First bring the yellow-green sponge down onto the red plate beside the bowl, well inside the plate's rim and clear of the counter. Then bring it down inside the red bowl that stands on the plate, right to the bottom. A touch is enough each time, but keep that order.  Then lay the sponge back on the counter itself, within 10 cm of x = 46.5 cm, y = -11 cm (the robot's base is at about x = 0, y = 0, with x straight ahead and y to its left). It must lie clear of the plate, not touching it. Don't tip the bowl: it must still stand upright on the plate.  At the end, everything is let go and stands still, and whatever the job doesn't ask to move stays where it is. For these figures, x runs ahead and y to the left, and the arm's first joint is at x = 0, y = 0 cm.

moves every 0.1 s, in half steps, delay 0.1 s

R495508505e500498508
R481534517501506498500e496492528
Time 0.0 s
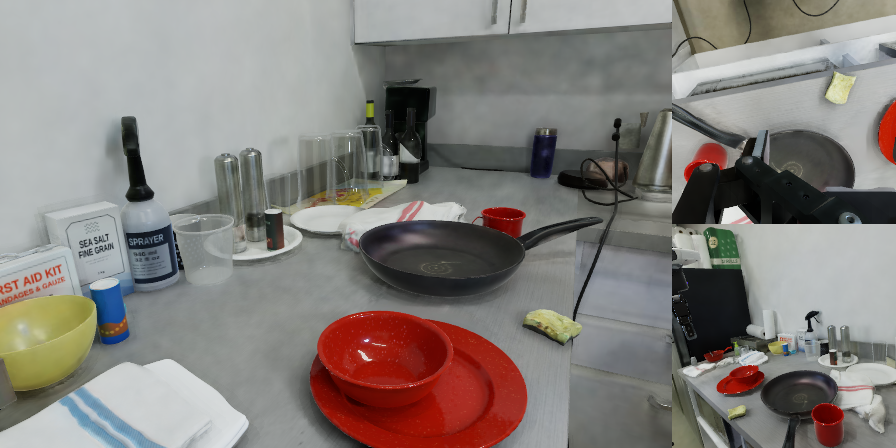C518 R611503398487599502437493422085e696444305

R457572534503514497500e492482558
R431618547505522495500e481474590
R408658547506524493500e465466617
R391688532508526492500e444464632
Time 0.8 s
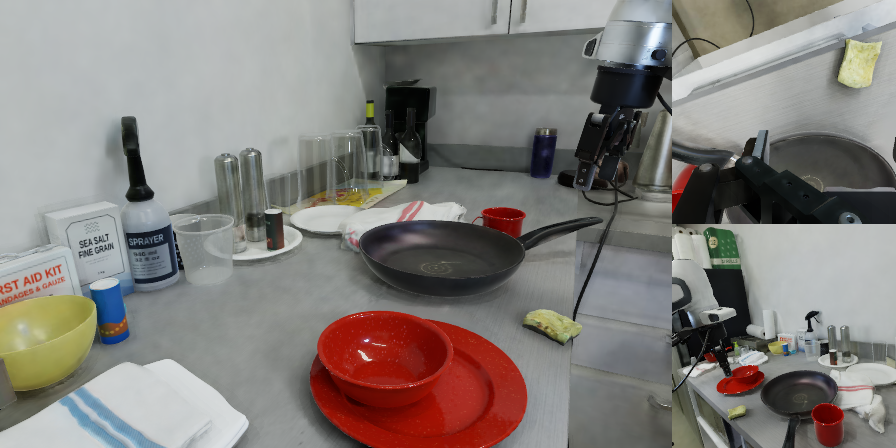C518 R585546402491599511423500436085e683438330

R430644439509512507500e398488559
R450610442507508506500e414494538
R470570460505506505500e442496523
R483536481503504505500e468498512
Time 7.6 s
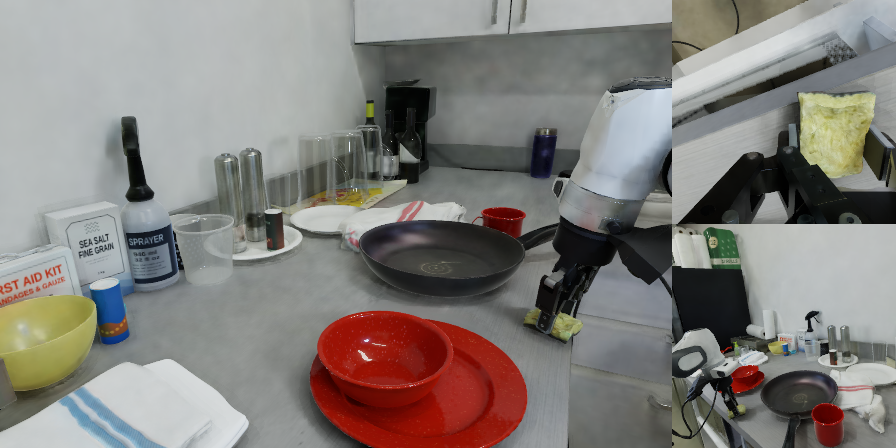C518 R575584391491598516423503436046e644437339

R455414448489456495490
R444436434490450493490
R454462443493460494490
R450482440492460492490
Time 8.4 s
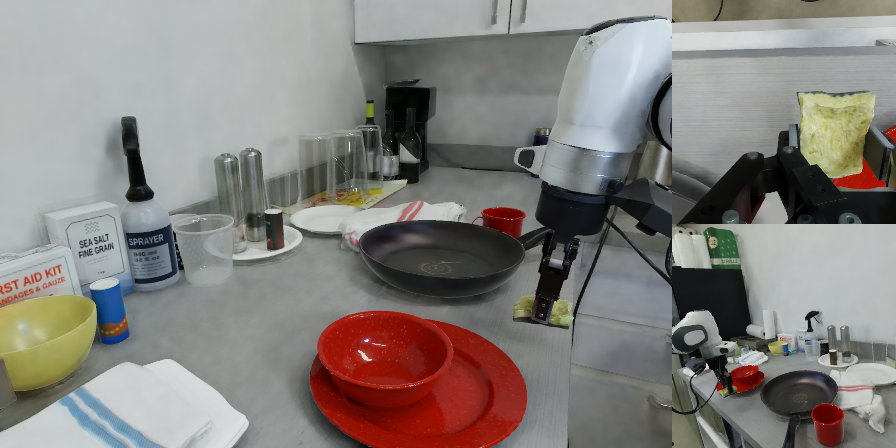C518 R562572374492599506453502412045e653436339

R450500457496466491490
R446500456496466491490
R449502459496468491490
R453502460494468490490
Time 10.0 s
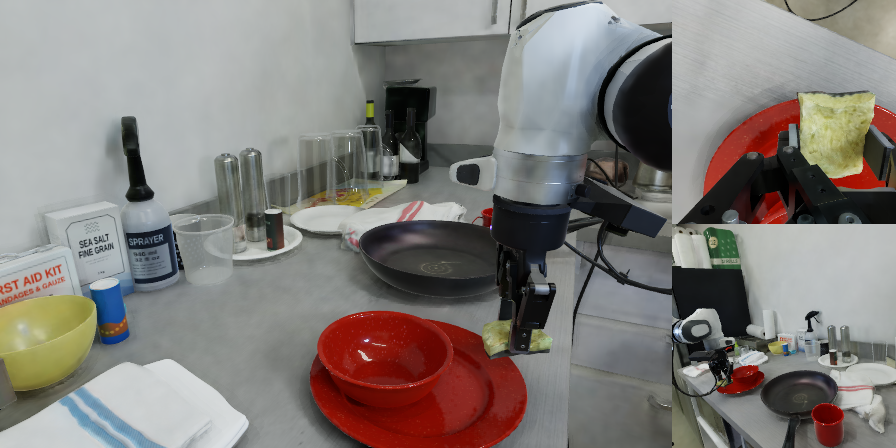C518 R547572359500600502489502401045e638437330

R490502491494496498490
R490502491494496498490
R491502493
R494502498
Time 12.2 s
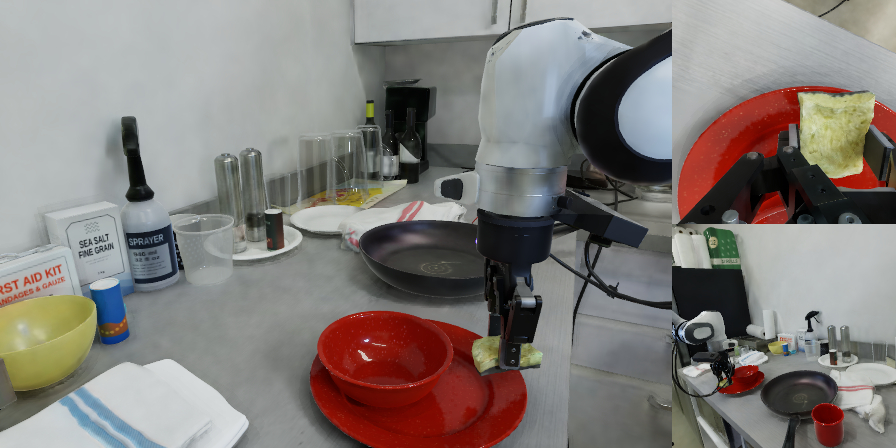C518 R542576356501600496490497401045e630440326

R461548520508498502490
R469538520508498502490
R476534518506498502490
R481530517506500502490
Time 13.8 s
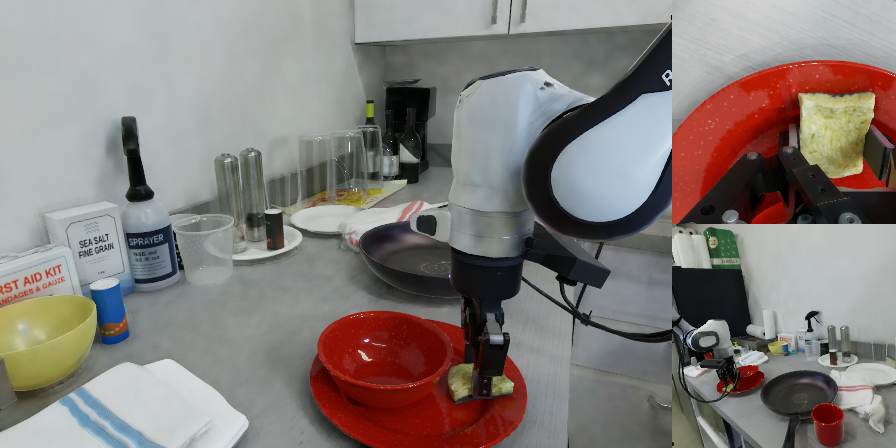C518 R536586358500600498490498401045e619446322

R500512508
R502512507
R502512507
R502512507
R502512507
R502512507
R502512507
R502512507
R502512507
R502512507
R511494505
R519474505
R541456503
R560440500
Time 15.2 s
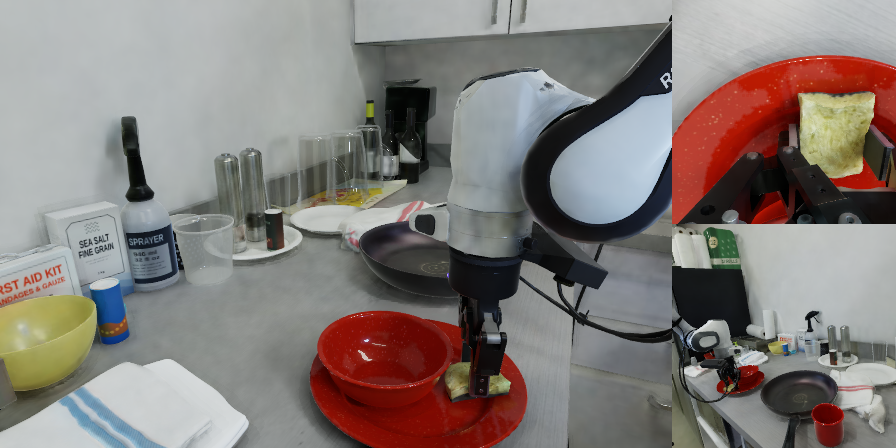C518 R536585359500600500490500400045e621445323

R572412489499502502490
R575390476
R541370472494502507490
R506360473493502510490
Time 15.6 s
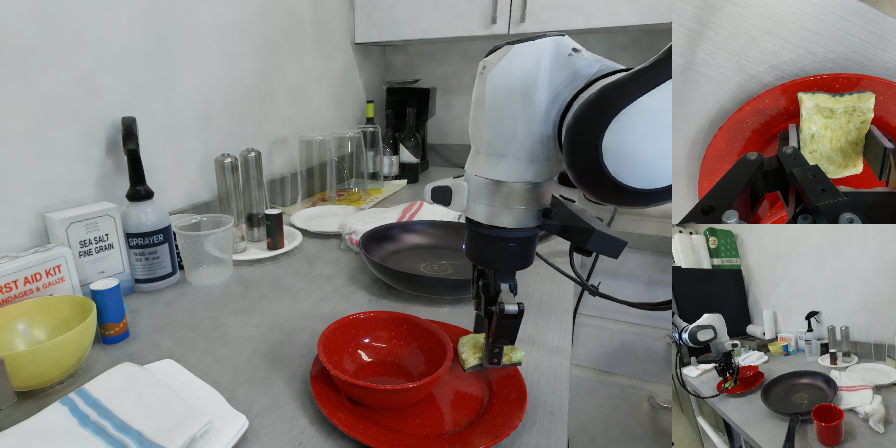C518 R541573362499600503491503400045e631440327

R471392479494502513490
R447430487495502509490
R433464496500502506490
R447488495
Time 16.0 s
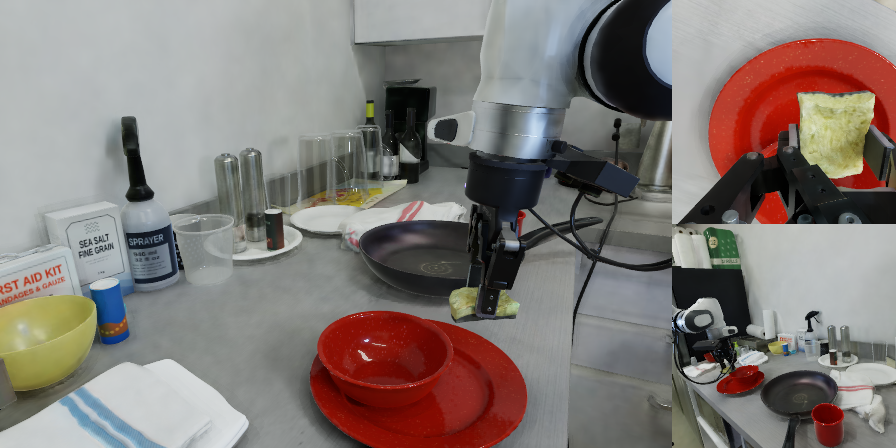C518 R534559360490599500489499401045e639437330

R436500499502500501490
R427504502
R411504506501498502490
R427504507
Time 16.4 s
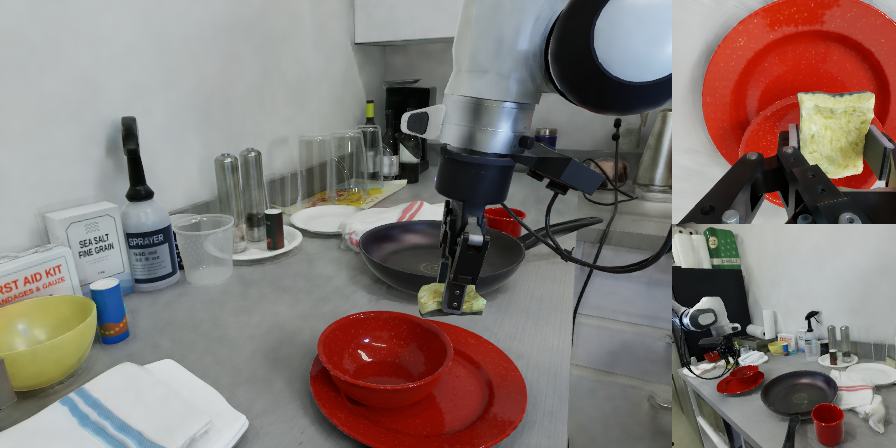C518 R524559360487599500489499401045e632440327

R431522508501498502490
R435540511501498502490
R428550511503498505490
R442568513504500507490
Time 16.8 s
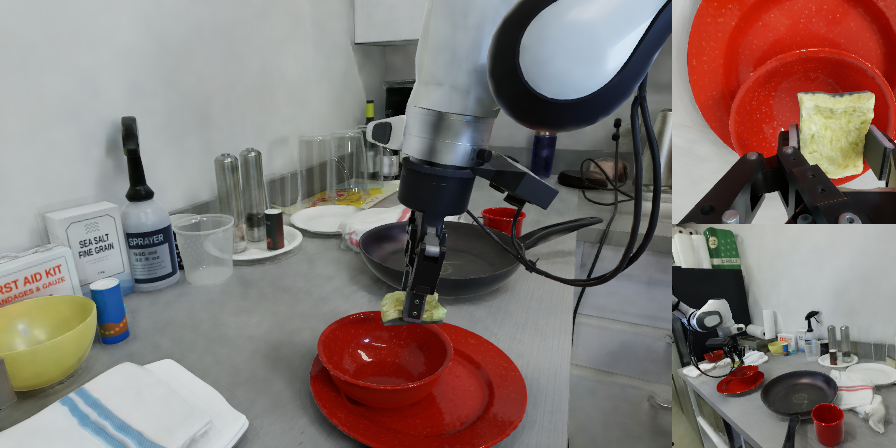C518 R514563361485599500489499401045e622444323

R456582508504500509490
R473580507502498507490
R484570506
R488554505
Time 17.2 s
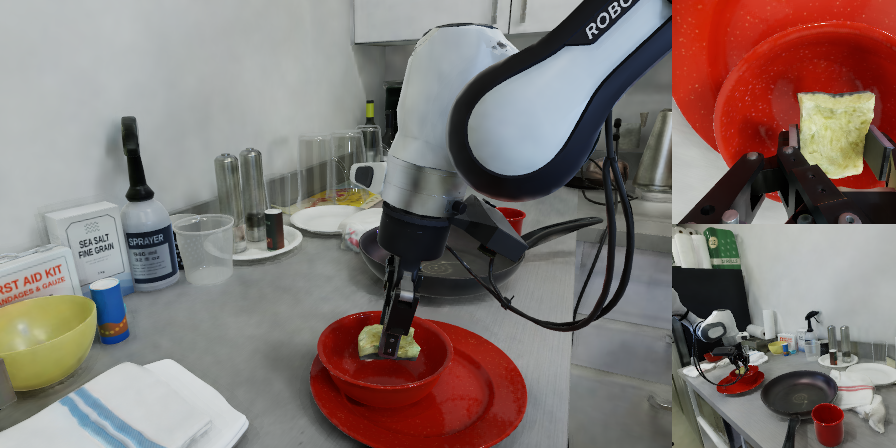C518 R510577362482598502489500401045e612450321

R489538503
R490522499
R490516499
R490512497
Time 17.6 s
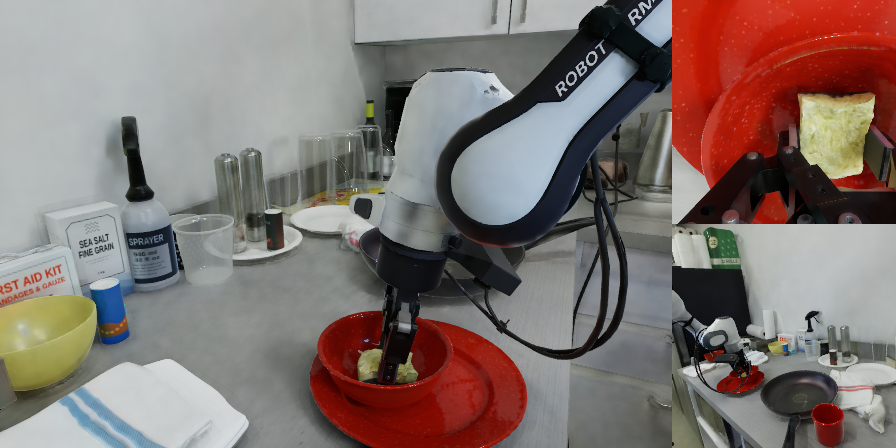C518 R510584362482598502490500401045e608454321

R490510497
R492510500
R492508500
R492510500
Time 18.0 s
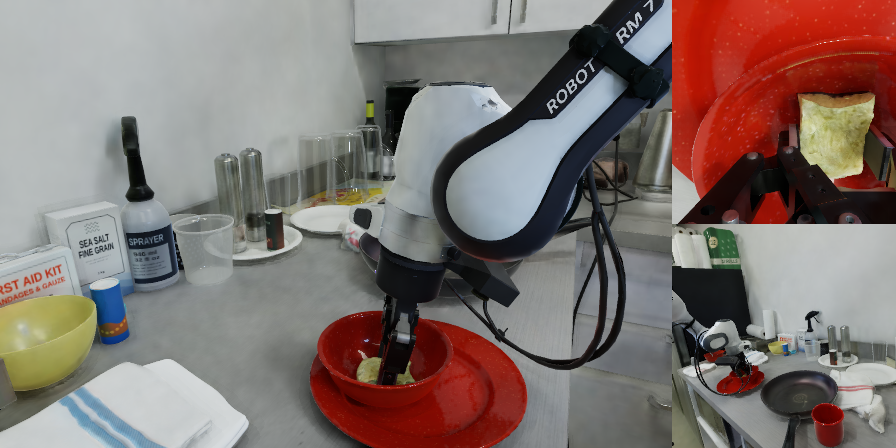C518 R509586362482598502490500401045e607455321

R494514498
R494514498
R496514499
R499514498
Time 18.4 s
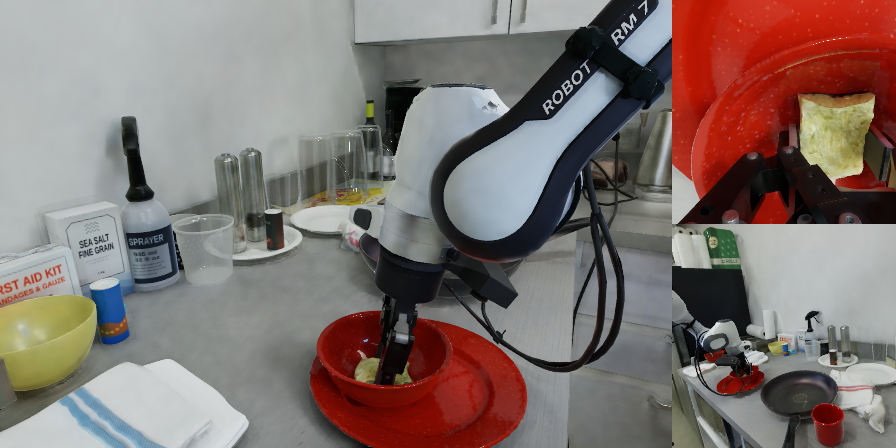C518 R509586362481598501490499401045e607455322

R499514498
R499514498
R499514498
R499514498
R499514498
R499514498
R499514498
R499514498
R499514498
R499514498
R499484498
R499454498
R501408498
R503366497
R529340500
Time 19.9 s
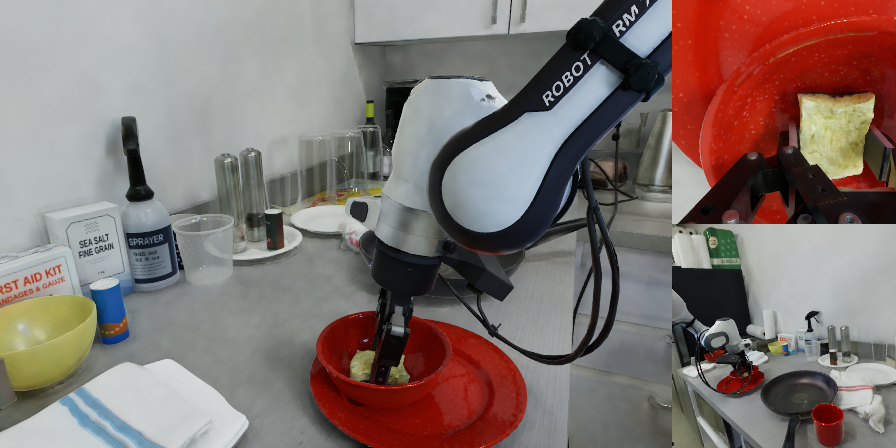C518 R507580364480598503491501400045e610452322

R553334505
R585374516
R608418522495504496490
R622458524495502496490
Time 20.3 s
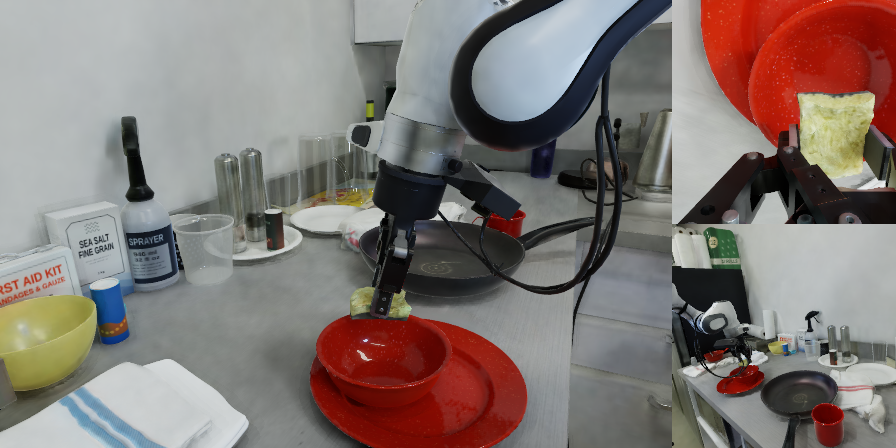C518 R511560368479598503491501400045e621445325

R600480507497502495490
R596488504
R595492508
R601492518
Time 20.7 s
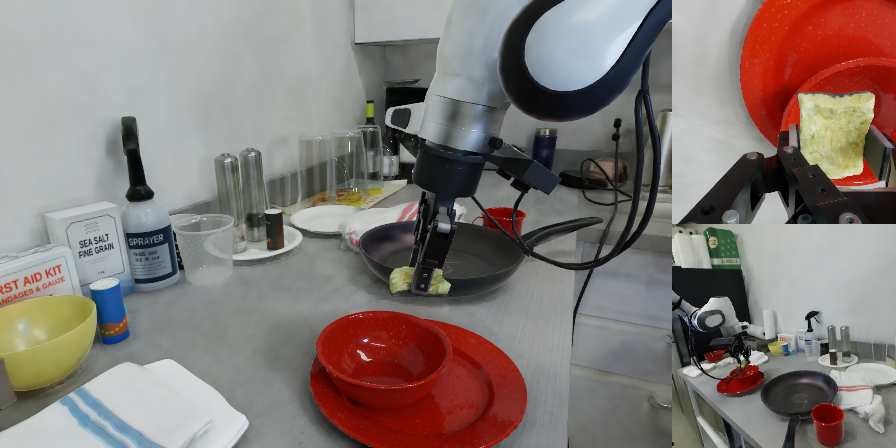C518 R523559373481598503490501400045e630440329

R582490511
R584490513
R587490514
R597492523
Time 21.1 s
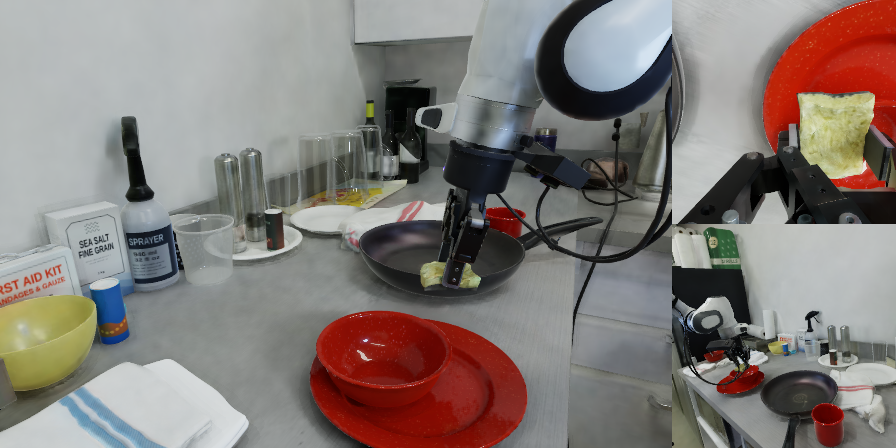C518 R534560378482598503490502401045e638438332

R579490514
R582490513496500505490
R585490514496500505490
R595494518
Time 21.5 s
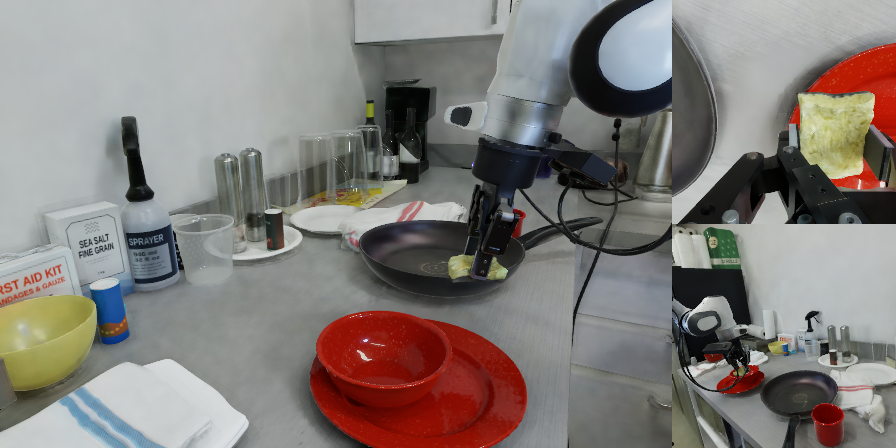C518 R544560384482598504489502401045e646436336

R576494509
R578494510496498505490
R580494510496498505490
R591496517
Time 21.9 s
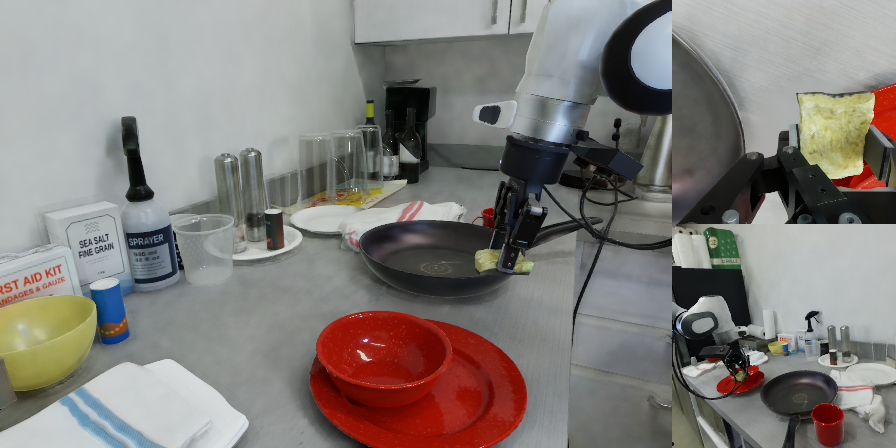C518 R555560389482598503488501401045e655436339

R573496508497496503490
R571510507496496505490
R570524509497494503490
R577536515499494504490
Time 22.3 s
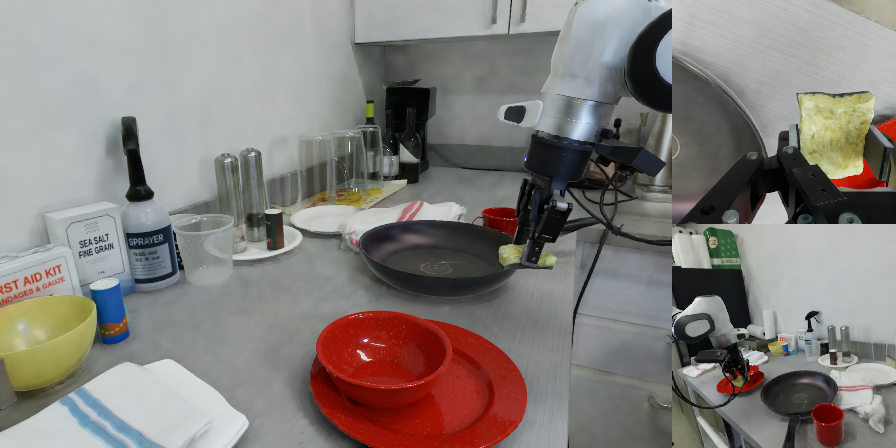C518 R565561394482598503487500401045e661436341

R565558514499494504490
R547574509499494504490
R531584500
R514568494
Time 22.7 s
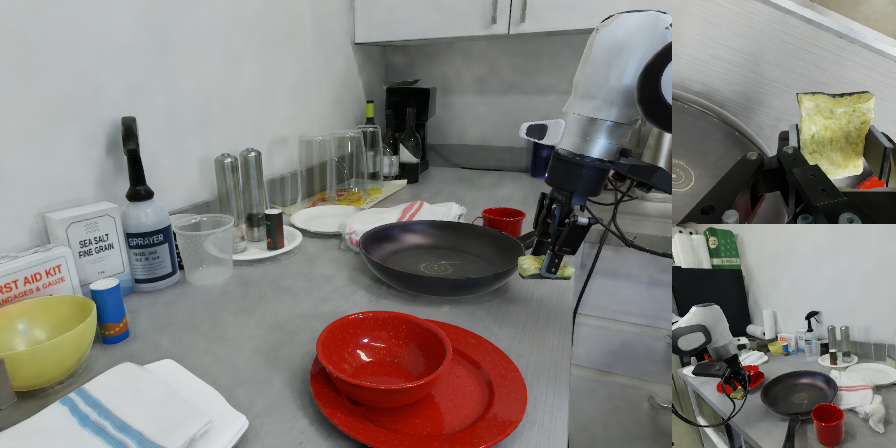C518 R574570398480598501488499401045e660436342

R502564494
R495558495
R495556496
R496546501505498495490
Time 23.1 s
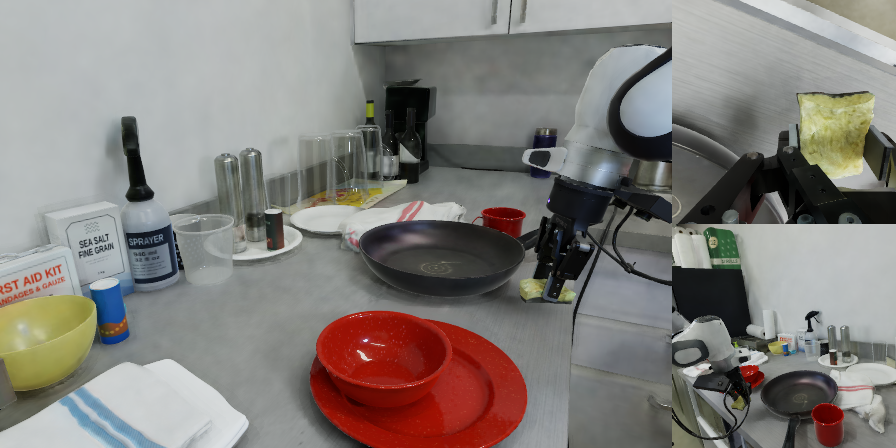C518 R574579397478598499488497401045e648437340

R496538507506496493490
R494530507505496495490
R495526505
R497522503
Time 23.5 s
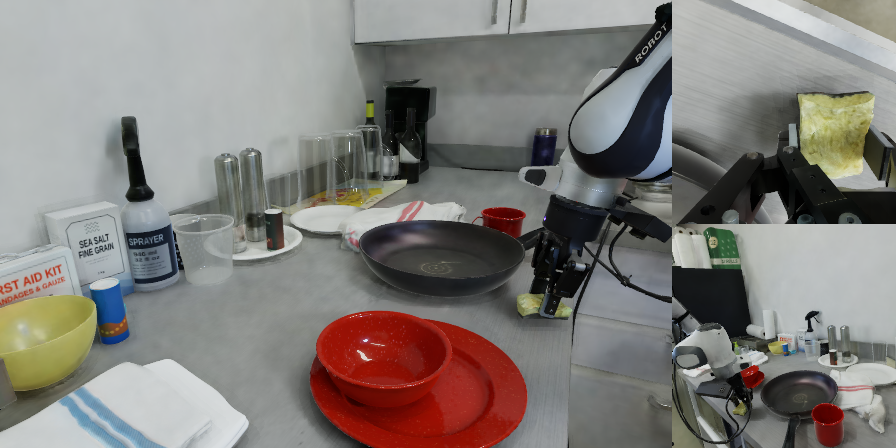C518 R574584398481598502489500401045e635439334

R497518503
R496516501
R494514500
R494508498
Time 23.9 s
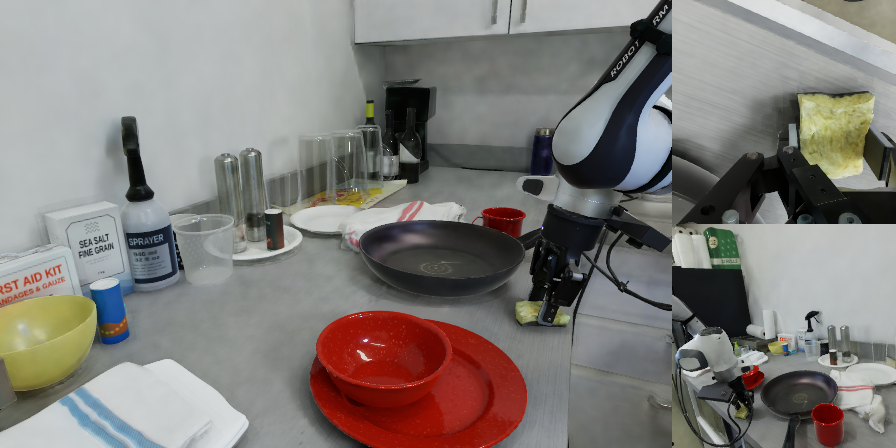C518 R574587399481598503489501401045e630441333

R494504498
R495500496
R495500495
R497498495
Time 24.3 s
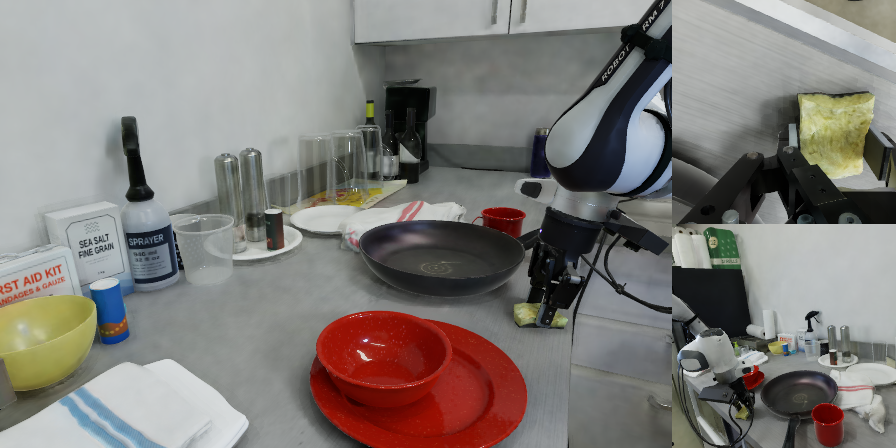C518 R573588399481598503490501401045e628441333

R497500495
R498498493
R498500493
R498498493
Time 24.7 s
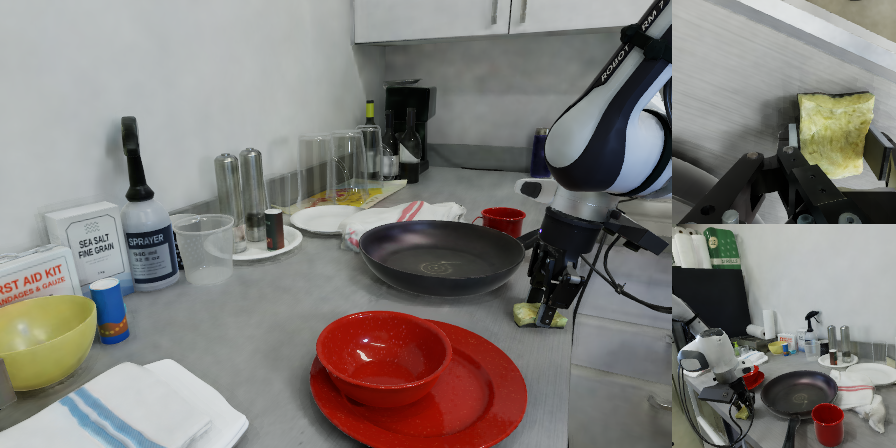C518 R573588399481598503490501401045e628441333

R498500493
R498500493
R499500496
R499500496
hold
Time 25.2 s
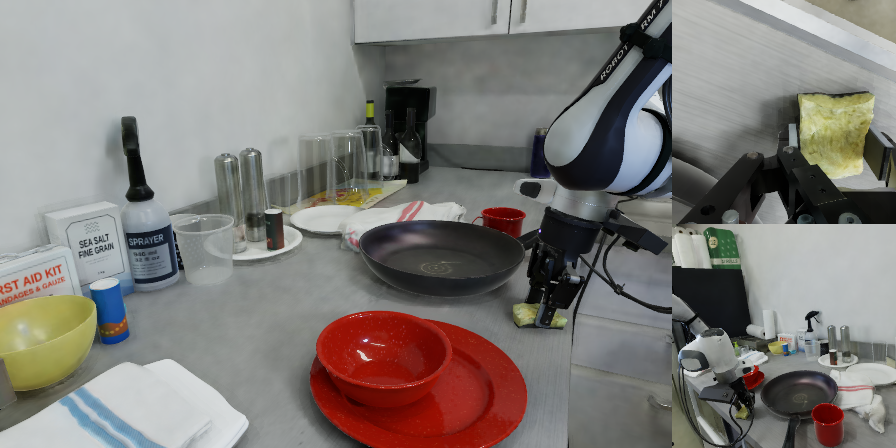C518 R573588399481598502490500400045e628441333

hold
R501498498500500500540
R501498498500500500540
R501498498500500500540
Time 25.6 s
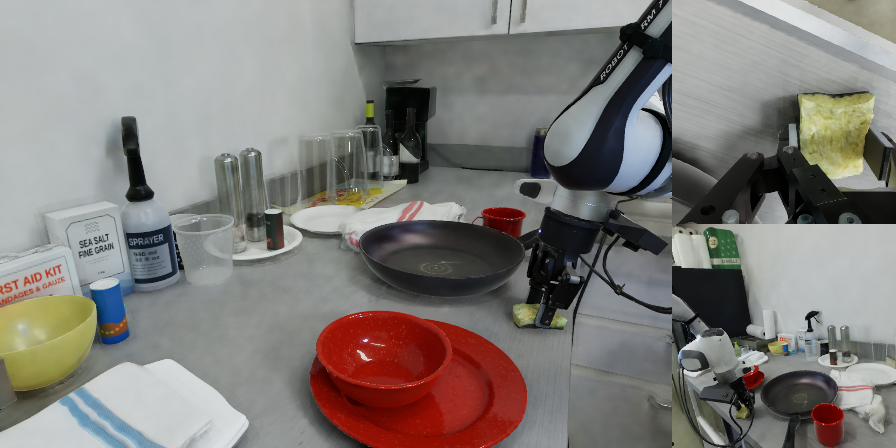C518 R573588398481598502490500400052e628441333

R502498501500502500532
R501498502500502500523
R501498502500502500513
hold
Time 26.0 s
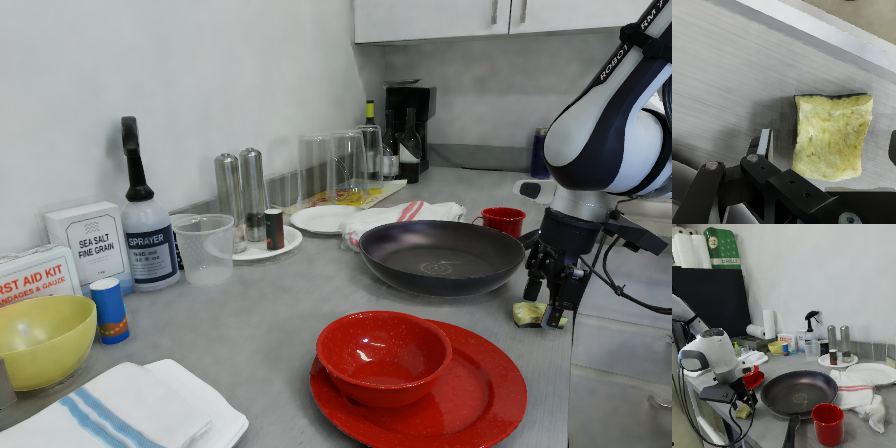C518 R573588398481598501490500400085e628441333

hold
hold
hold
hold
hold
